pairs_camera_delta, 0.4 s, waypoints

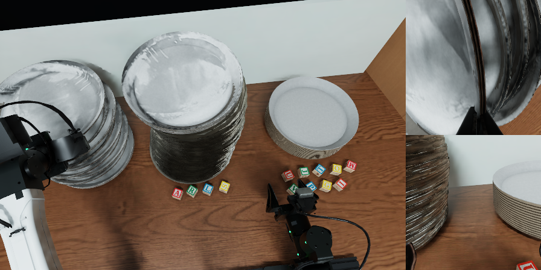R 243 150 747, -17 -83 53, 99 -12 11, 92. L -382 36 650, -25 -15 96, 34 91 23, 4. Camera 912, -2 -46 -89

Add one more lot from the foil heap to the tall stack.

R: position x=+0 y=+0 z=+0 rotation rx=+0.1 ry=+0.0 rz=+0.0 | L: position x=+44 y=-56 z=-108 rotation rx=+9.2 ry=+4.9 rz=+6.7 grip=-4
